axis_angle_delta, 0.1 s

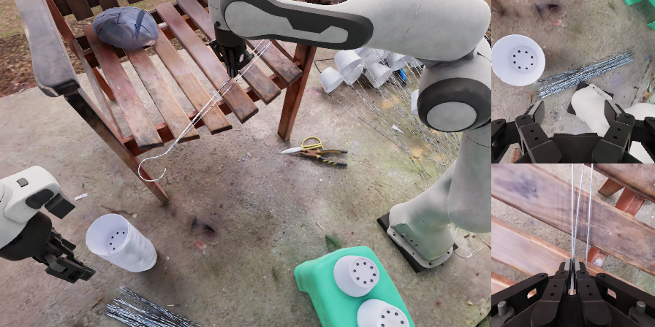R 557 -79 428, 1 -1 -100, -85 -52 0, 3. L 231 395 442, -24 -10 -97, -88 -41 26, 73. Camera 18 156 969, 42 -22 -88, -45 -89 0

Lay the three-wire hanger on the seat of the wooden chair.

right position: -0.4 0.1 0.1; rotation: 0.55 0.82 -0.19 0.9; gripper: 0.0
left position: 0.0 0.0 0.0; rotation: 0.11 0.99 -0.09 0.1; gripper: 7.3
